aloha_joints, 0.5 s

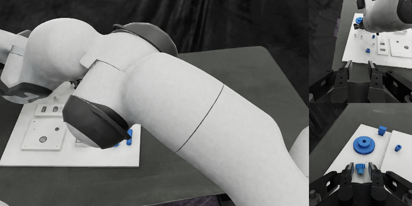R joints 50 69 -21 -56 -21 101 78, 635 65 34, 17 -70 -70, -97 -24 0, 32. L joints 20 48 3 -68 -41 90 83, 674 361 176, -7 -71 -70, -100 9 1, 33. Camera -120 -5 707, 67 -13 -73, -18 -98 1
[0.355, 0.841, 0.059, -1.193, -0.716, 1.574, 1.456, 0.39, 0.881, 1.207, -0.367, -0.983, -0.370, 1.768, 1.367, 0.37]

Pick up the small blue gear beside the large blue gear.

[0.355, 0.841, 0.059, -1.193, -0.716, 1.574, 1.456, 0.39, 0.881, 1.192, -0.366, -1.019, -0.369, 1.806, 1.375, 0.37]
